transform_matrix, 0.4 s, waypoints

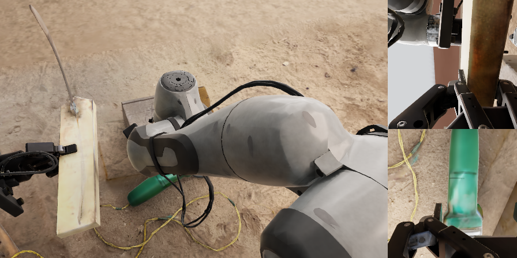R 481 -47 134, 2 14 -99, 92 39 7, 88. L 491 171 254, 6 -100 2, 0 -2 -100, 31. Camera 59 -30 963, 52 -12 -85, -22 -98 0
right matrix: -0.391 0.920 0.021 0.481 0.913 0.385 0.135 -0.047 0.116 0.072 -0.991 0.134; gripper: 0.088
left matrix: -0.998 -0.001 0.065 0.491 -0.065 -0.024 -0.998 0.171 0.003 -1.000 0.023 0.254; gripper: 0.031

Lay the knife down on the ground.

right matrix: -0.574 0.803 0.161 0.488 0.781 0.477 0.402 -0.023 0.246 0.356 -0.901 0.165
left matrix: -0.998 -0.002 0.066 0.490 -0.066 -0.022 -0.998 0.171 0.003 -1.000 0.022 0.254; gripper: 0.000
